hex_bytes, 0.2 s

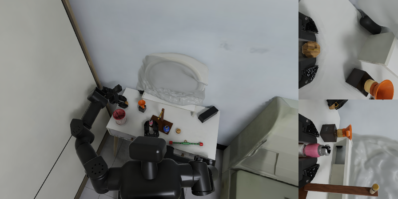R -7 1133 583, -5 5 100, 100 -1 5, 27. L -206 1162 769, 60 79 15, 24 0 -97, 31. Camera 1175, -1 82 57, 100 2 0

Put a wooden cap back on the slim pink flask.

809800803800801800FFF8138097E6800800800FFF
